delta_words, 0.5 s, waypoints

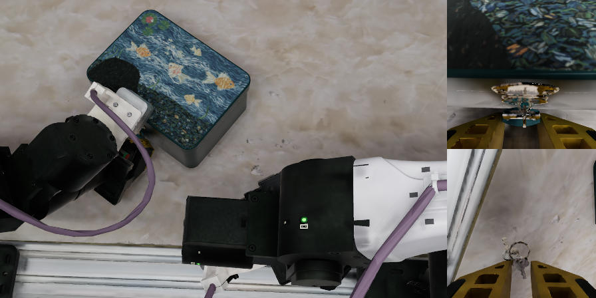R 64 632 171, -1 93 37, -42 -34 84, 12. L -119 696 289, 44 66 61, 80 2 -60, 23. Camera 709, 0 93 37, 100 0 0

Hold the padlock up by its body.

R right 10 up 15 away 10 tipaway 5 ccw 9 tipright 1 close 12 L right 3 up 3 tipright 1 close 23
